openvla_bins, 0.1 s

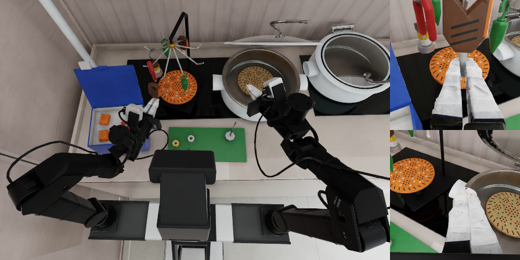R 171 -133 647, -45 -72 52, 89 -44 16, 0. L -134 -93 682, 34 -86 38, 94 31 -13, 7. Camera 844, -1 -37 -93

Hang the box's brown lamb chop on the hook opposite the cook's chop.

128 128 128 128 128 128 0 129 126 128 128 128 128 0
